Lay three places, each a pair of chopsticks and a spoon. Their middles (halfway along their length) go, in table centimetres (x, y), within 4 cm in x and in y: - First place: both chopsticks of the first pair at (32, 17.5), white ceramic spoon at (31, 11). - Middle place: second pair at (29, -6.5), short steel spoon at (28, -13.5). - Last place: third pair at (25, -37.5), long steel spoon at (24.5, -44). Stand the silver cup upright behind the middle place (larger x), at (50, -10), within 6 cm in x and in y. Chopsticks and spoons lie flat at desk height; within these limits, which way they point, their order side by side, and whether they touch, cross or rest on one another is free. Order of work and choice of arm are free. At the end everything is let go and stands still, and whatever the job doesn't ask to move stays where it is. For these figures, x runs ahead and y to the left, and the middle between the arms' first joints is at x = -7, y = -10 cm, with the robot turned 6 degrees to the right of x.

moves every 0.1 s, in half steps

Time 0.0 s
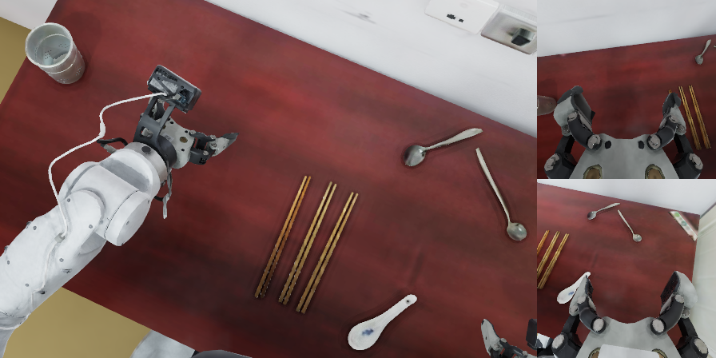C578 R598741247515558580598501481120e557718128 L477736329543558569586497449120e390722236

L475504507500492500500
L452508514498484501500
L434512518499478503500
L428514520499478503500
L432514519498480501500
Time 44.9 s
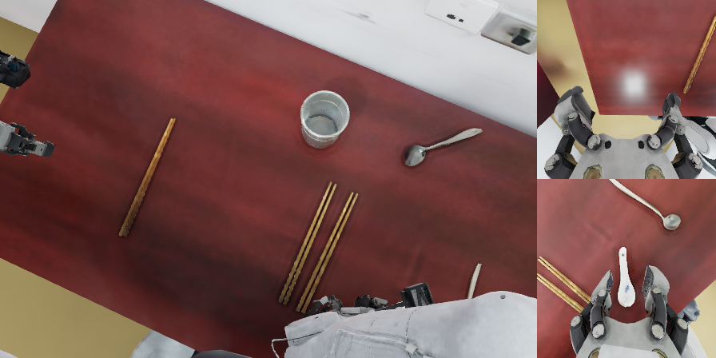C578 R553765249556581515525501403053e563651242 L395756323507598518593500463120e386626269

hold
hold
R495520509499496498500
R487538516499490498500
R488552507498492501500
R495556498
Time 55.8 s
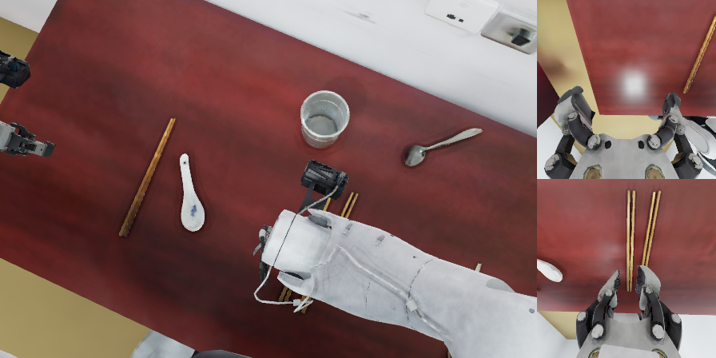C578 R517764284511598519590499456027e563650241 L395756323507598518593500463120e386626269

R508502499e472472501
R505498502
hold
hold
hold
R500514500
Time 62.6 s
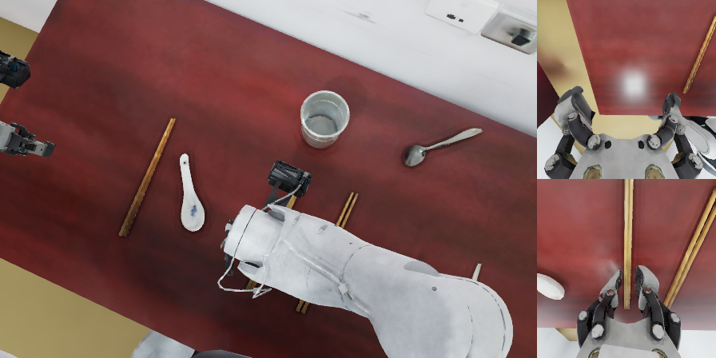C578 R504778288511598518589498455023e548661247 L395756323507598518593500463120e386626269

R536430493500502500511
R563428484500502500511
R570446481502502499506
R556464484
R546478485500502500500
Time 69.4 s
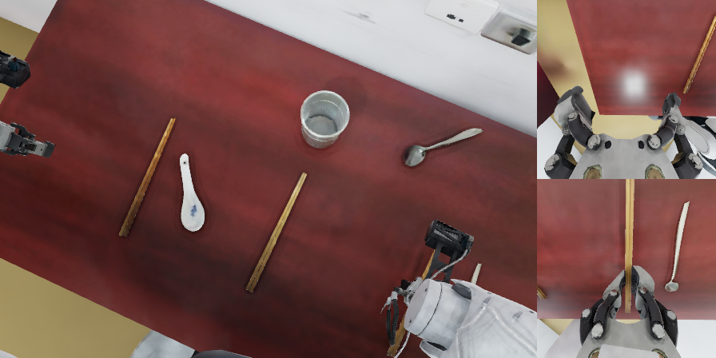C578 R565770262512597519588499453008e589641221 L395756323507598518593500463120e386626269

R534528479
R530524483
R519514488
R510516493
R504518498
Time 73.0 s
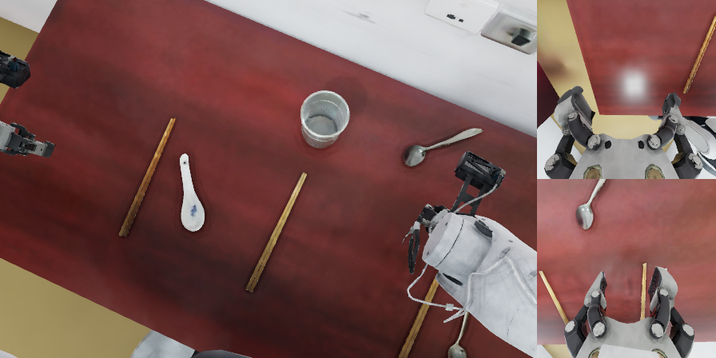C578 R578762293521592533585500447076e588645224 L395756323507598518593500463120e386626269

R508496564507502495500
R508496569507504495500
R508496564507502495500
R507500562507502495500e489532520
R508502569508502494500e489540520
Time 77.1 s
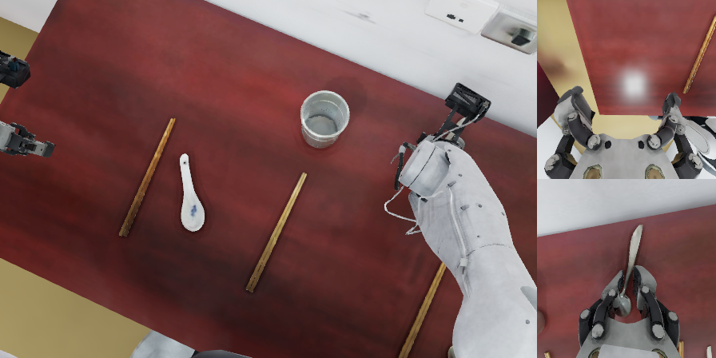C578 R583779331532583545582500442011e570679240 L395756323507598518593500463120e386626269

R503498501500500500485
R503498501500500500492
R500498500500500500492
R500498500500500500492
R503486501
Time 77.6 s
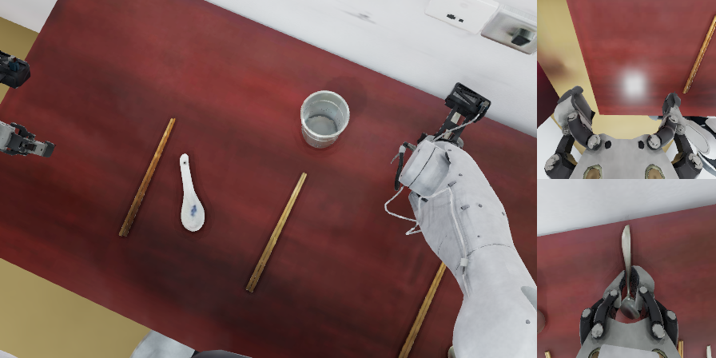C578 R583779331532583545582500442008e571678239 L395756323507598518593500463120e386626269

R503476501
R501450502e526466491
R498432501e534454488
R495452504
R495482504
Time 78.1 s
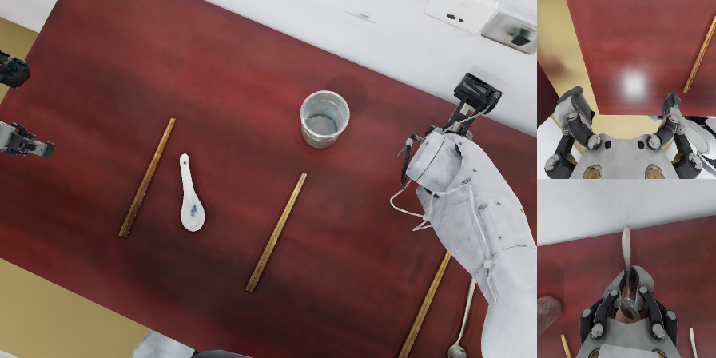C578 R583769331532583545582500442008e575670238 L395756323507598518593500463120e386626269

hold
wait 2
R481488486
R465476474500502500492
R448476466501504502492
R439482461
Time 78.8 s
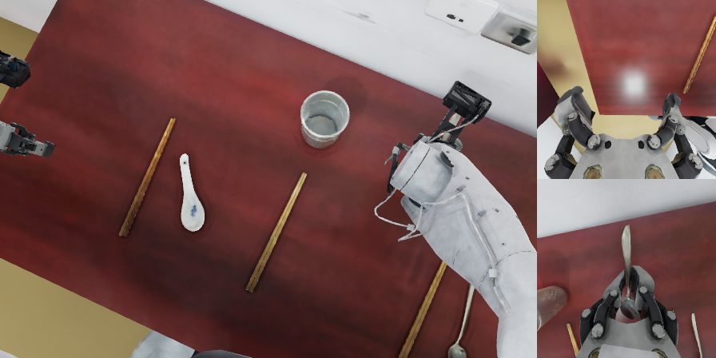C578 R576765325534583544580500440008e578666236 L395756323507598518593500463120e386626269

R439488459501502502492
R439492459501504502492
R439494459
R437496460499502503492
R437502455498504501492e492494506
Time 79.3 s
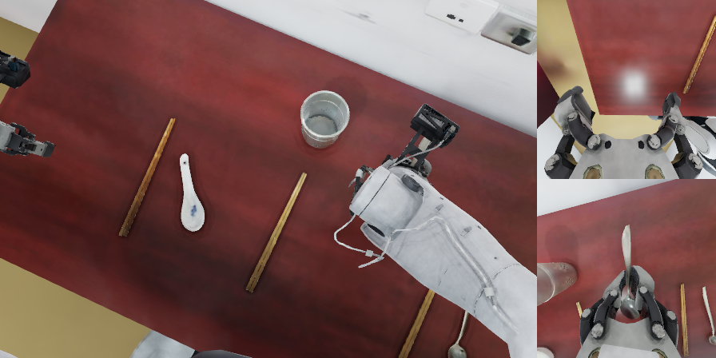C578 R562763314535583543578500437008e581665235 L395756323507598518593500463120e386626269

R436504454499504503492e485492511
R440500458500502500492
R443500459
R433506457498502501492
R434508454498504501492e469496518
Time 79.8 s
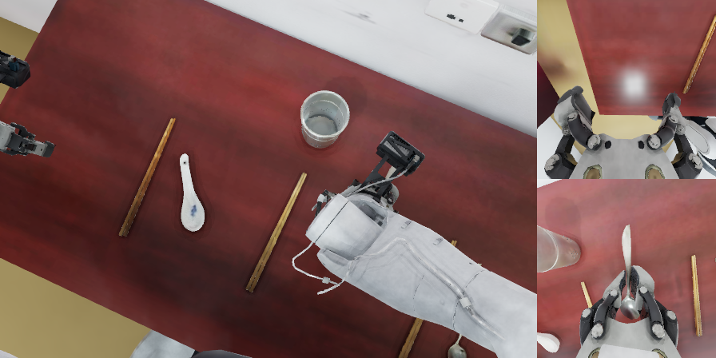C578 R547764303537583541575500433008e578666236 L395756323507598518593500463120e386626269

R433510457e460486524
R440506458501502497492
R443508459
R440514456499502503492
R439518455499504503492e447492523
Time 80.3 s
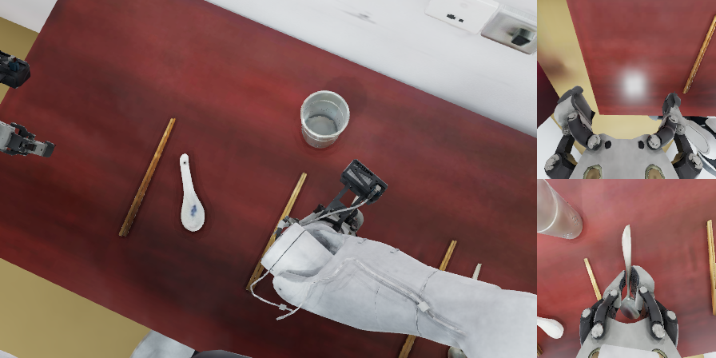C578 R533766293538583540572501430008e569667241 L395756323507598518593500463120e386626269

R439518455e439492524
R447520464500500496492
R456526469
R460528469498502501492
R469522474
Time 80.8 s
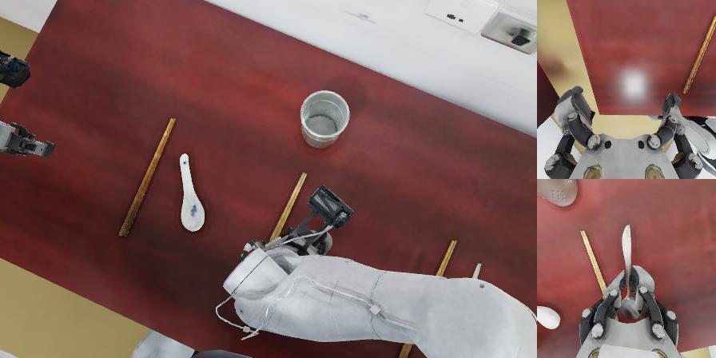C578 R521771284539583539570501429008e558669245 L395756323507598518593500463120e386626269

R479516483
R487518490
R495522493e482510503
R496522495e484510503
R496516495
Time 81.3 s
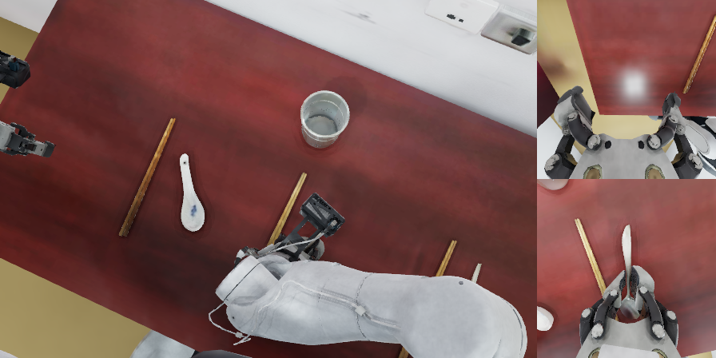C578 R519775283539583539570500429008e555672246 L395756323507598518593500463120e386626269

R497514497
R496514495
R496514495
R494512496
R497510497
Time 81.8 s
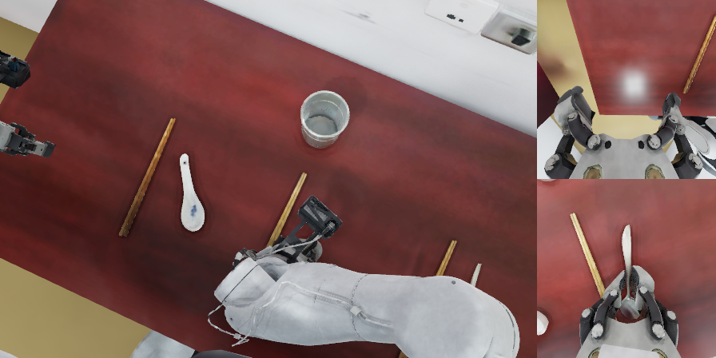C578 R518778282539583539570500429008e554674246 L395756323507598518593500463120e386626269

R497506499500502500519
R499504498500502500519
R497502499500500500515
hold
hold
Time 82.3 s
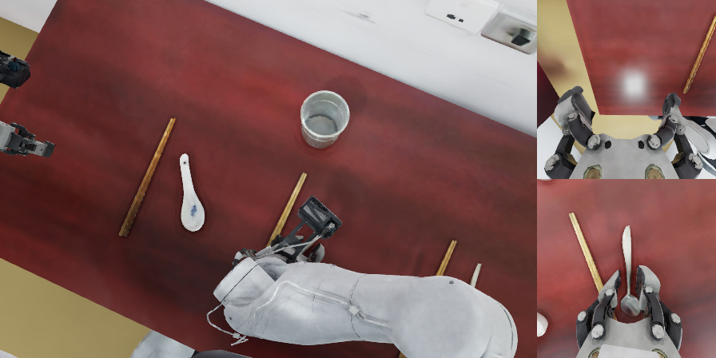C578 R518779282539583539570500428026e554674246 L395756323507598518593500463120e386626269

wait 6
R502478499
R504458498
R520436496500500500540
R536426489500500500540
R554430483503502501540
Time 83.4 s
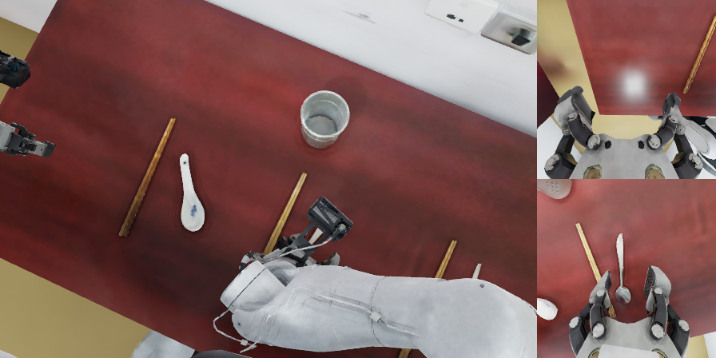C578 R522767279539584538570500429065e560665244 L395756323507598518593500463120e386626269

R563438479503502501540
R566450476500500500540
R564458477502500499534e546442471
R549472481500502500518e530454478
R544476485500500500507
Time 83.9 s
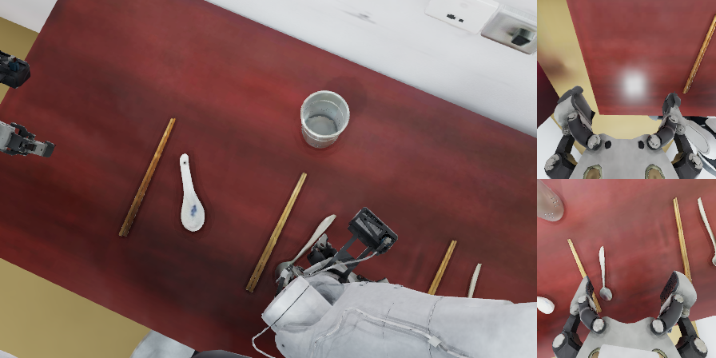C578 R535757274539584538570500428119e571653239 L395756323507598518593500463120e386626269

R542478486
R541482484
R531484486
R520488491
R517490495
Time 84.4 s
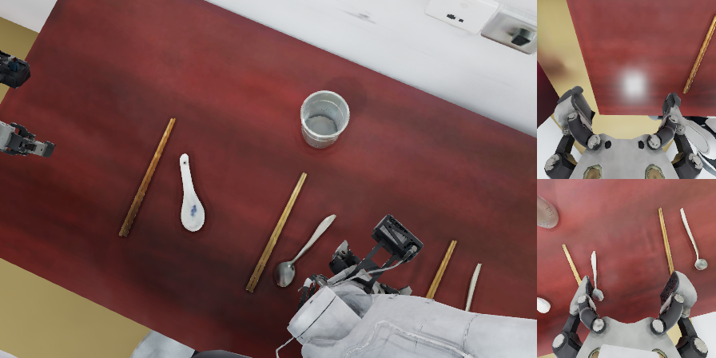C578 R544753270539584539570500429119e579648233 L395756323507598518593500463120e386626269

R517492495
R517494493
R513494494
R512494497
R512494497
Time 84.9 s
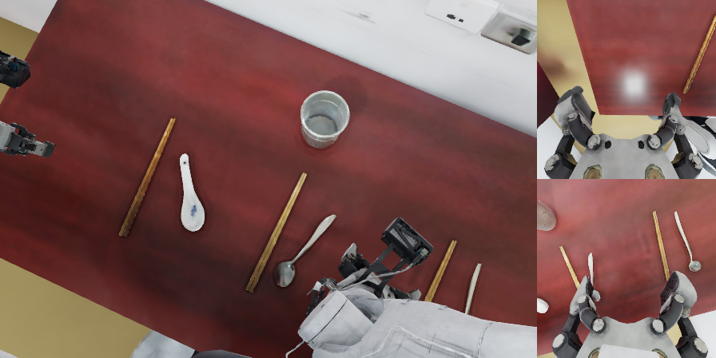C578 R547752269539584539570500429119e581647231 L395756323507598518593500463120e386626269

R511494495
R509494496
R506496498
hold
hold
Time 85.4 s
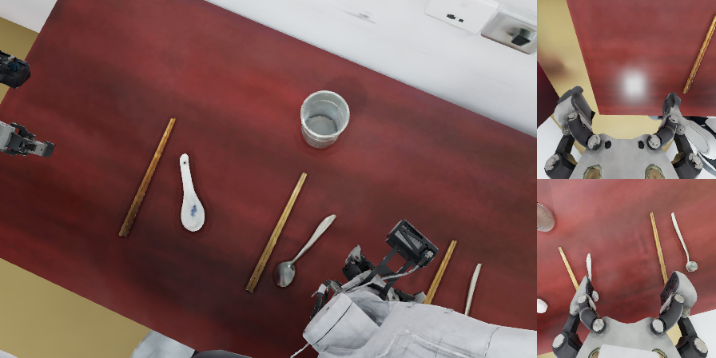C578 R548751268539584539570500429119e582646229 L395756323507598518593500463120e386626269

hold
hold
hold
hold
hold
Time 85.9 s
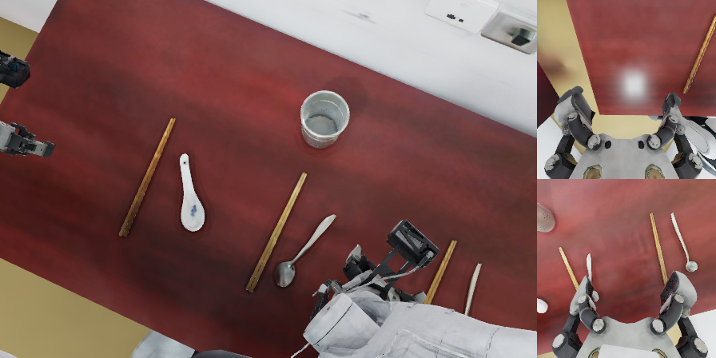C578 R549751268539584539570500428119e583646229 L395756323507598518593500463120e386626269

hold
hold
hold
hold
hold
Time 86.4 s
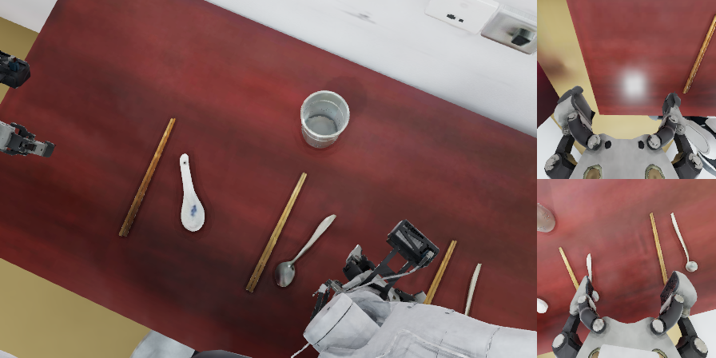C578 R549751268539584539570500428119e583646229 L395756323507598518593500463120e386626269

done
